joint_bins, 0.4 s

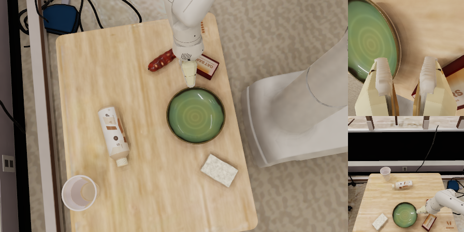R joints -45 47 67 99 -26 55 -154, 390 -136 75, 1 44 -90, 2 -90 -44, 52. Camera 503 197 1048, -4 -21 -98, -98 18 0

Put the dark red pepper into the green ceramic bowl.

151 121 111 114 104 152 107 117
